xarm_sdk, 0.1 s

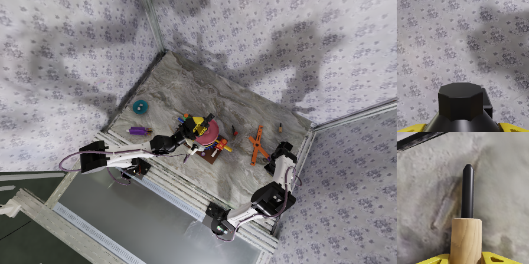R 365 -447 15, -21 -45 -87, -90 43 0, 15. L 333 29 352, 80 -46 38, 19 -41 -89, 38. Camera 168 -44 942, 20 11 -97, 50 -87 0
right.set_servo_cartesian([365.5, -446.6, 15.4, -179.9, -29.6, -115.2])
right.set_gripper_position(141)
left.set_servo_cartesian([333.1, 28.9, 352.0, -67.0, -13.8, -125.5])
left.set_gripper_position(344)

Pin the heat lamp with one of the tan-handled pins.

right.set_servo_cartesian([365.5, -446.8, 34.3, -180.0, -30.0, -115.2])
right.set_gripper_position(0)
left.set_gripper_position(0)
